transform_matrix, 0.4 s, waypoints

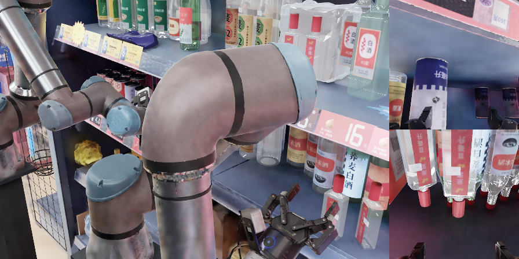R 248 -635 486, 84 -11 54, 13 99 0, 87. L 420 -60 436, 90 29 -34, -30 95 0, 73. Camera -454 -932 947, 68 61 -40, 67 -75 0
right matrix: 0.534 0.132 0.835 0.248 -0.069 0.991 -0.112 -0.635 -0.843 0.003 0.538 0.486; gripper: 0.087
left matrix: -0.325 -0.304 0.895 0.420 -0.104 0.953 0.285 -0.060 -0.940 0.000 -0.342 0.436; gripper: 0.073

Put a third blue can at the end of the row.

right matrix: 0.546 0.130 0.828 0.248 -0.065 0.992 -0.112 -0.635 -0.835 0.007 0.550 0.486
left matrix: -0.301 -0.277 0.913 0.422 -0.087 0.961 0.263 -0.106 -0.950 0.000 -0.313 0.434
